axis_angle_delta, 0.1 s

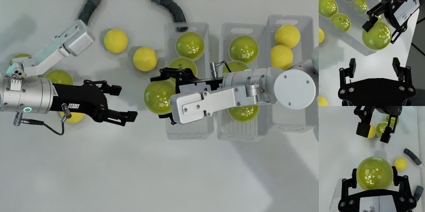R 530 -5 166, 11 80 -59, 87 20 44, 62. L 514 73 183, 9 -81 -58, -77 -43 47, 70. Camera 304 -2 867, 28 1 -96, -1 -100 -1

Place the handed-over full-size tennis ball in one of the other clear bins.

right position: 0.6 -1.7 -0.2; rotation: -0.56 0.12 -0.82 14.1; gripper: 4.9
left position: -0.3 4.3 -1.9; rotation: 0.60 0.03 0.80 15.0
